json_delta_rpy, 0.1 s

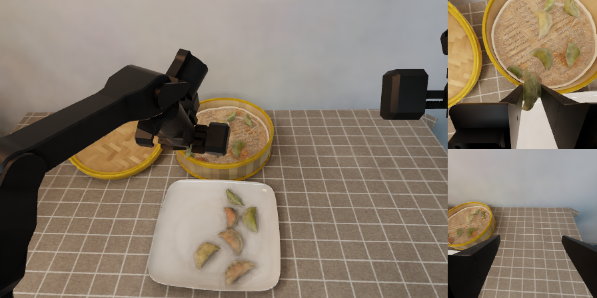R 353 -299 293, 79 1 -62, -1 -100 -2, 86. L 437 78 111, 42 -11 -90, -20 -98 2, 20. Camera 10 -8 545, 69 2 -72, 0 -100 -3

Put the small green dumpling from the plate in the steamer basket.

{"left": {"position": {"x": 20.8, "y": 0.2, "z": -3.3}, "rotation": {"roll": -0.3, "pitch": -0.6, "yaw": 2.5}, "grip": 0.10}}
